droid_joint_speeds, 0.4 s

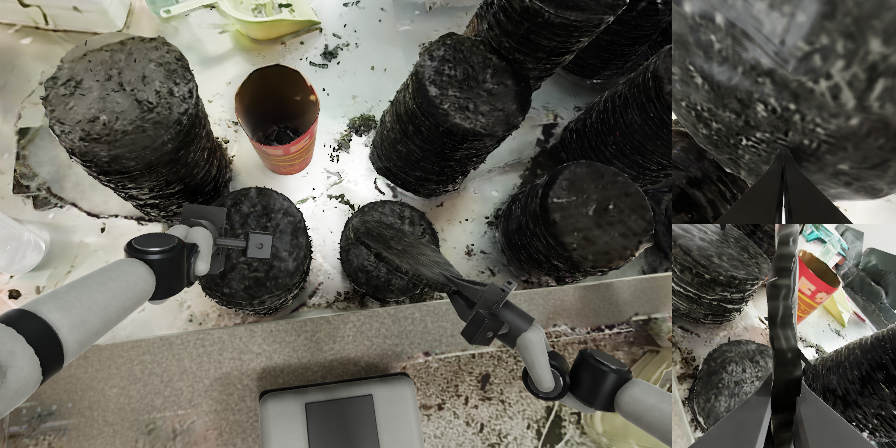R joints 11 85 -31 -132 3 -15 12, 366 -148 219, 72 63 -29, 66 -49 56, 8. L joints 54 159 51 -110 47 15 -22, 492 213 152, 30 -7 -95, -93 21 -31, 0. Camera 270 70 858, 30 -9 -95, -12 -99 6

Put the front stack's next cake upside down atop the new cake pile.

[0.00, -0.05, -0.16, -0.08, 1.10, -0.07, 0.03, 0.92, 0.00, 0.00, 0.00, 0.00, 0.00, 0.00, 0.00, 1.00]
